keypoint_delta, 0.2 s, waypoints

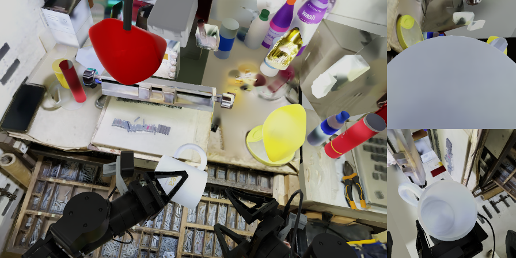R 128 484 94, -59 37 72, -7 86 -50, 97. L 30 498 150, 81 16 56, 17 -99 4, 79. Camera 732, 12 87 48, 99 -13 0

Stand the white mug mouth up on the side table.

R500500500500496502501504498 L518512490472502532496482516
